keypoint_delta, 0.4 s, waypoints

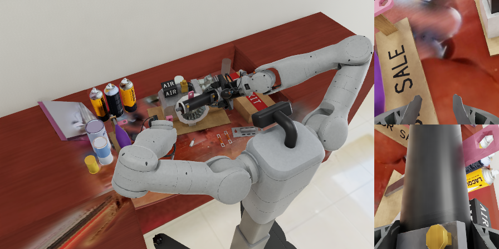R 74 912 919, -82 54 18, -34 -71 62, 48. L -189 1061 812, -38 79 49, 93 34 17, 31. Camera 1178, 0 76 65, 100 0 0

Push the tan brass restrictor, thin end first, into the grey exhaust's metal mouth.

R500500500486470527515531473 L528534476555524457564558439
